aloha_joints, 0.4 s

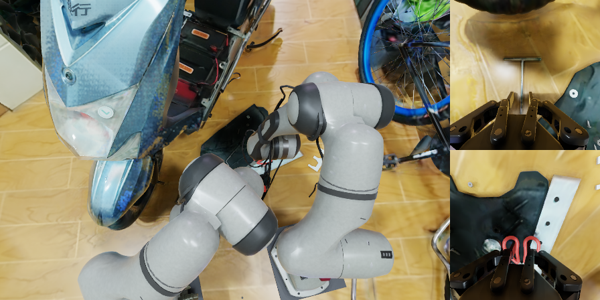R joints -14 50 6 -135 1 179 53, 404 -267 26, -10 9 -99, -90 -43 5, 30. L joints -62 54 6 -146 -36 196 -80, 268 63 22, 16 23 -96, 82 -58 0, 40. Camera 87 -4 1212, 30 -7 -95, -23 -97 0
[-1.083, 0.946, 0.098, -2.553, -0.621, 3.424, -1.400, 0.46, -0.243, 0.867, 0.113, -2.360, 0.015, 3.117, 0.929, 0.34]

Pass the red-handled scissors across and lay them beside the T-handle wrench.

[-1.105, 0.897, 0.113, -2.585, -0.633, 3.405, -1.385, 0.46, -0.247, 0.828, 0.117, -2.384, 0.018, 3.101, 0.928, 0.00]
